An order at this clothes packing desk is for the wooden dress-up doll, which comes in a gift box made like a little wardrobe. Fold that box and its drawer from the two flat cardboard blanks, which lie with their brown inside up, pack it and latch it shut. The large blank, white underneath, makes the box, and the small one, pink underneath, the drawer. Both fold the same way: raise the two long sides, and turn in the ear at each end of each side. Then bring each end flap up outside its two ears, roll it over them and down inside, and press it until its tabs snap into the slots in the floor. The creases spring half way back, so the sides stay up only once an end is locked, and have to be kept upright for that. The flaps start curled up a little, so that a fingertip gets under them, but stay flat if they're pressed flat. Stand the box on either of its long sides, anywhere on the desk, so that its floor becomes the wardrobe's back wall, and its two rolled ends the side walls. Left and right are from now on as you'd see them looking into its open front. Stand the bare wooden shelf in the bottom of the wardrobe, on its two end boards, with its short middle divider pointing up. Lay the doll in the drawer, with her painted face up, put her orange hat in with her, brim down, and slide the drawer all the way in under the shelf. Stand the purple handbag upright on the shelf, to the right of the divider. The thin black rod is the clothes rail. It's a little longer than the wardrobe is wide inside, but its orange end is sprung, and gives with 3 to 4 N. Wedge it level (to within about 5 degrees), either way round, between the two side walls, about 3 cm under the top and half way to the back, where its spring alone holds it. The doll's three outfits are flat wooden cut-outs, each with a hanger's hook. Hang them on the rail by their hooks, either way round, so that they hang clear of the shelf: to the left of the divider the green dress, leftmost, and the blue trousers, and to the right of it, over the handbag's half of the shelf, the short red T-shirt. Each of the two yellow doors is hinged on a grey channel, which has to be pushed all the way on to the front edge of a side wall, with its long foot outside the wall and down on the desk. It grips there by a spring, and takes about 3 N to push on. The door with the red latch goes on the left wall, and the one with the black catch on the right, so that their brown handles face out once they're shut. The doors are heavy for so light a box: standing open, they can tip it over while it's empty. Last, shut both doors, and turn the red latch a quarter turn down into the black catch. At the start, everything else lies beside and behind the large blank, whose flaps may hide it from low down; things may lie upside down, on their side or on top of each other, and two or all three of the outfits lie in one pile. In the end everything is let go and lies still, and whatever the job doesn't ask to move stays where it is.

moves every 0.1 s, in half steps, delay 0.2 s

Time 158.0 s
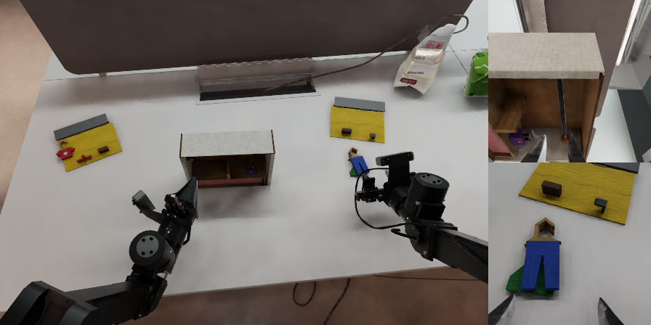C560 R581683348485556581598500518058 L473657333531503595501400503016

R479480508508490503500
R481480508508490503500
R485482509508494503500
R491484507506496500500
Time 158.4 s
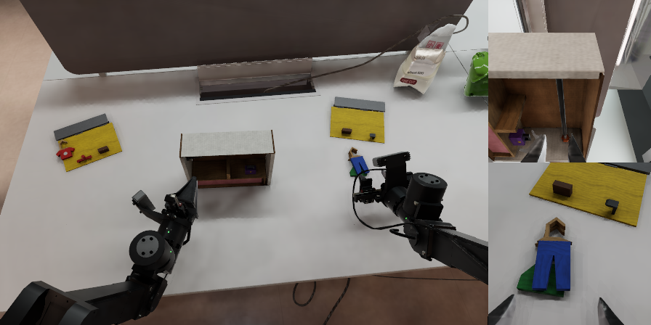C560 R578683347482556581598501521058 L473657333531503595501400503016

R496490506
R498494502
hold
hold
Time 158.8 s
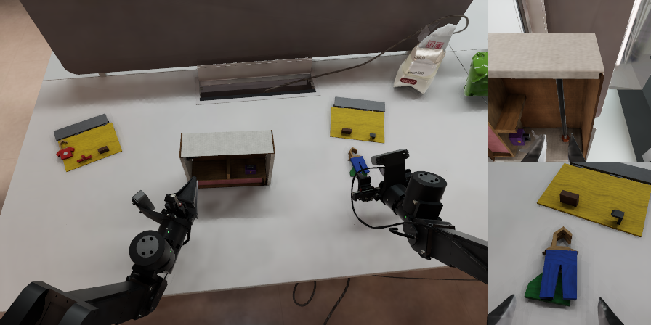C560 R577681349480554582597501524058 L473657333531503595501400503016

hold
R497510514 L516470475499508516500
R494522528 L534440451499514532500
R493534534 L549426440501520540506
R495540532 L553442436498520546506
R498532526 L549452436496520548507
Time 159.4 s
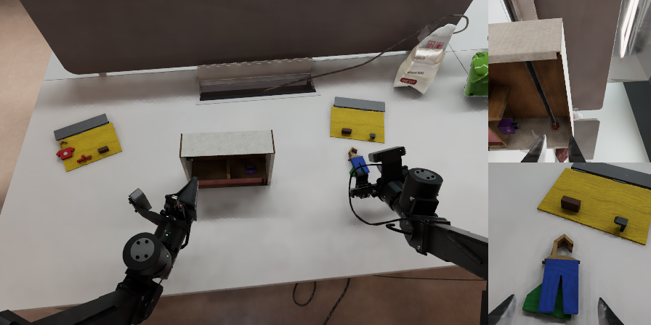C560 R576683352479553582597501525058 L476647327535504593511401500017

R500524520 L547450436498522548500
R503514512 L545446438500522548506
R504508504 L545444438502522548500
R504506500498504500463 L529474460499514532500
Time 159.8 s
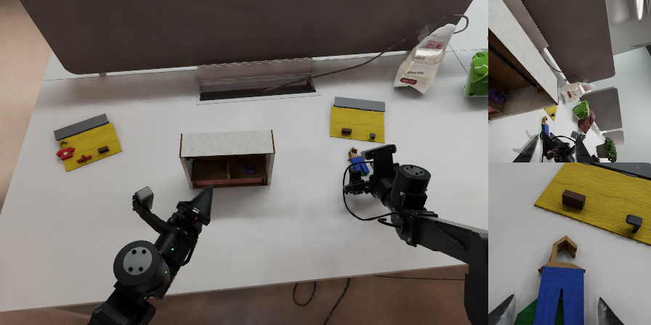C560 R575688356479553582597500525058 L485633315545513588537407495025

R504508500498504500463 L511504485497506518500
R504506500498504502476 L502520500493502507500
R504506500498504502489 L502512502
R502506500498502500489 L502506502
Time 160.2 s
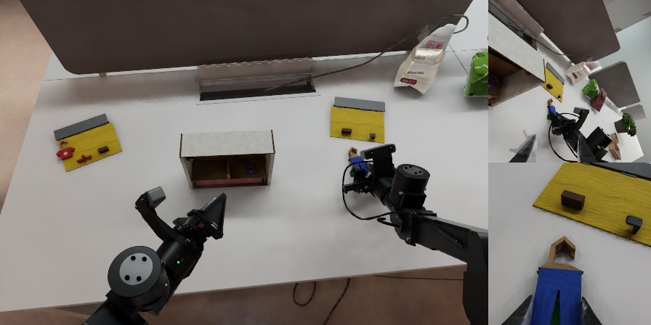C560 R575688357479553582597500525033 L490627308550520584551414490028

R502506500500502500489 L502506502
R498468496 L502504500
R495428494500498502490
R462404479507486507490
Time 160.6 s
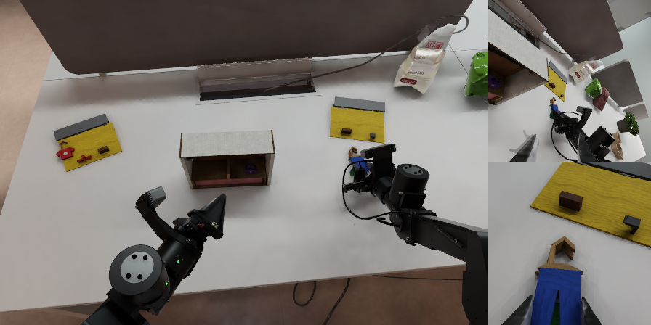C560 R575688357480553582597500524033 L490628308550521584551415491028

R431400466515474511490
R404416452515464515490
R396418449517460515490
R394416447521458516490
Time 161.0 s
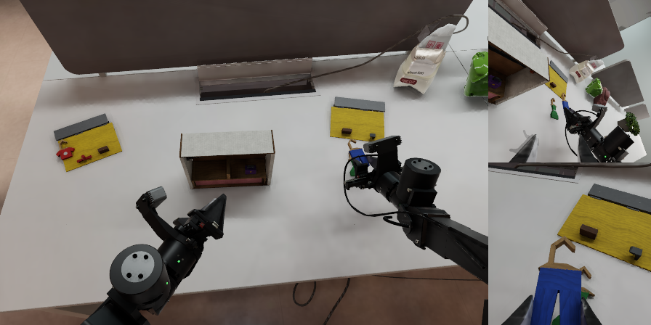C560 R567672353470549582595503532033 L490628308550521584551415491028

R394418447521458518490
R392420445521458518490
R390424443519456518490
R389428439519454516490
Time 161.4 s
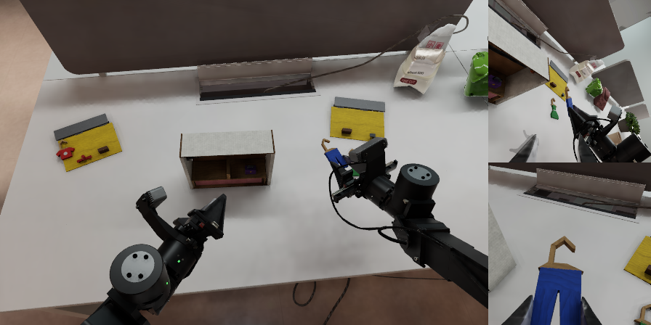C560 R547658343446535576583508555033 L490628308550521584552415491028

R391432437519454516490
R389436437519452516490
R387440436519452516490
R387444434519450514490
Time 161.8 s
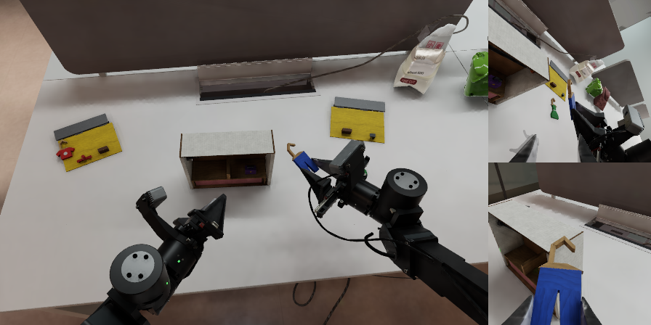C560 R525645332424521561563508577033 L490628308550521584552415491028

R387446434521450514490
R387458432519450514490
R385466432517450511490
R431478458511468507490
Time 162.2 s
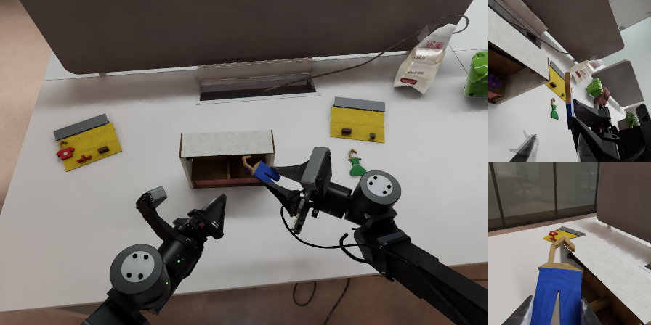C560 R502635320407508536536503593033 L490628308550521584552415491028

R475488482506486504490
R502494500
R502494502
R500494500
